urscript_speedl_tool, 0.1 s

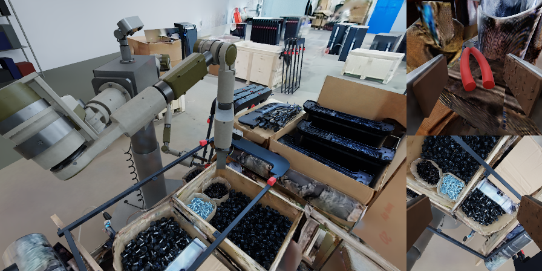R 57 401 475, 0 100 -1, -10 -1 -99, 84. L 7 929 1018, 94 21 -27, -28 -1 -96, 56. Camera 1002, 0 56 83, 100 0 0

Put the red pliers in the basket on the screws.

speedl(in_tool([0.000, 0.000, 0.000, 0.00, 0.00, 0.00]), a=5) # right
rq_move(0) # right
speedl(in_tool([0.012, 0.003, 0.019, 0.00, 0.00, 0.00]), a=5) # left
rq_move(89) # left
